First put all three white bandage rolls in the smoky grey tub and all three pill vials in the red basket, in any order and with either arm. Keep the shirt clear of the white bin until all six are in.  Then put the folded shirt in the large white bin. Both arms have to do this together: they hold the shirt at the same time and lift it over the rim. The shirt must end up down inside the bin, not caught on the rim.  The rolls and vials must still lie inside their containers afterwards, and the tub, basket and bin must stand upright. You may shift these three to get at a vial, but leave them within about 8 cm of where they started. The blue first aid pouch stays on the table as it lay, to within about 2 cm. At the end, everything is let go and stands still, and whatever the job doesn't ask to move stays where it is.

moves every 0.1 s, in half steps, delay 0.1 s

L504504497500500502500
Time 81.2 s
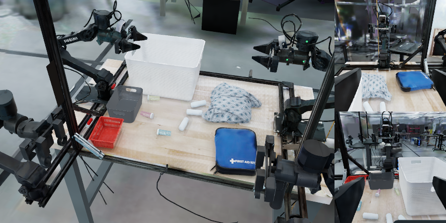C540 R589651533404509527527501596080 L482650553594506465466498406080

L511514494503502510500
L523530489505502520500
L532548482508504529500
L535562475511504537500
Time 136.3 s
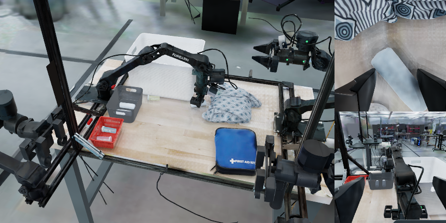C540 R589651533404509527527501596080 L551739561499600505464505407026

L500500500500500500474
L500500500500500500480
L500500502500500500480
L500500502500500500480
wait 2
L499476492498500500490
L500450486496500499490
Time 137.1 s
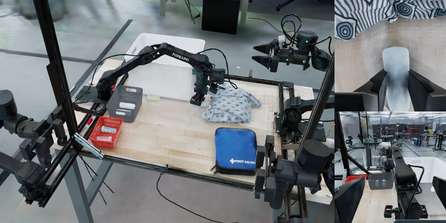C540 R589651533404509527527501596080 L551738561499600505464505407021

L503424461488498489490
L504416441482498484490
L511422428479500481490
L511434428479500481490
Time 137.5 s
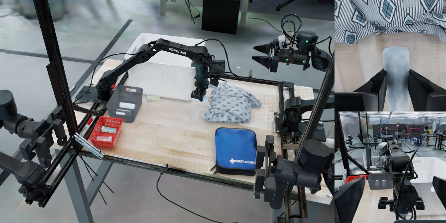C540 R589651533404509527527501596080 L552723551508600495465498406021

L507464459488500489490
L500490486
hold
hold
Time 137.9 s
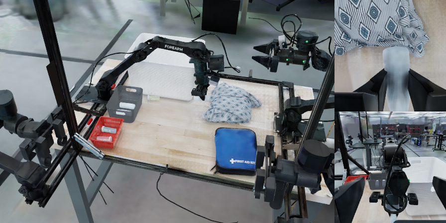C540 R589651533404509527527501596080 L553718545512599490465495406021

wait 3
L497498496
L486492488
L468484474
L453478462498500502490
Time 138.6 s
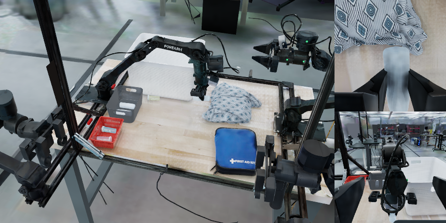C540 R589651533404509527527501596080 L550717543512599490464495407021

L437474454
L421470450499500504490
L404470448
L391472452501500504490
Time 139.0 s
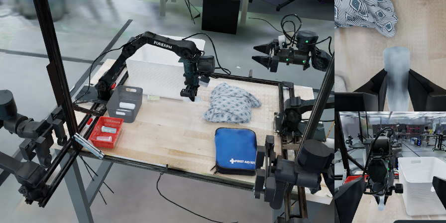C540 R589651533404509527527501596080 L535711533510599490465494407021

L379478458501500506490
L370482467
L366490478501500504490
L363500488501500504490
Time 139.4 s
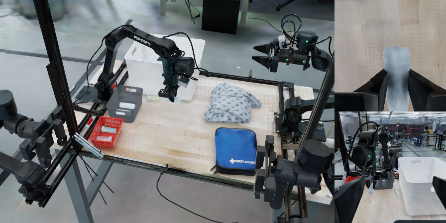C540 R589651533404509527527501596080 L510706526507599490465493407021

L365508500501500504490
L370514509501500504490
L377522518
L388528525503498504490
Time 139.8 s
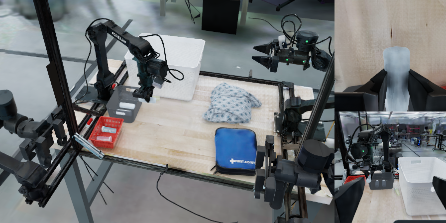C540 R589651533404509527527501596080 L486708526505599491465493407021

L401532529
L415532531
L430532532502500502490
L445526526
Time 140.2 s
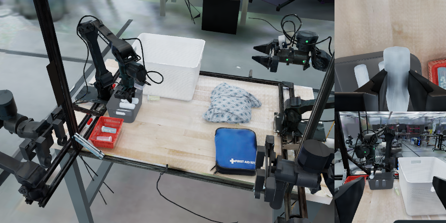C540 R589651533404509527527501596080 L467714532504600493465494406020

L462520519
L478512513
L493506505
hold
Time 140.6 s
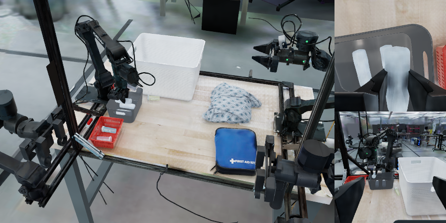C540 R589651533404509527527501596080 L460717536503600493465495406020

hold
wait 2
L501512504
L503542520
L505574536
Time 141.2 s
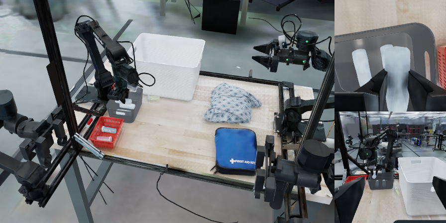C540 R589651533404509527527501596080 L460719537503600493466495406020

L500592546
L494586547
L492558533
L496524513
